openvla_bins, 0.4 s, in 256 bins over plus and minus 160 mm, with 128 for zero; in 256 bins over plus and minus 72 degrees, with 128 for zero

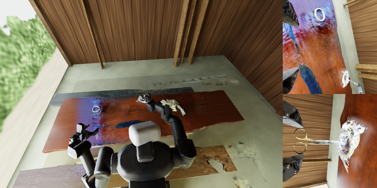R 44 7 1454, -25 -35 90, -95 25 -17, 63. L -450 309 1118, 24 -24 94, 95 25 -18, 92. Camera 1306, -2 -63 -78

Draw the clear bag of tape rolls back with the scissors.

129 126 128 128 128 129 63 128 128 128 128 128 128 255
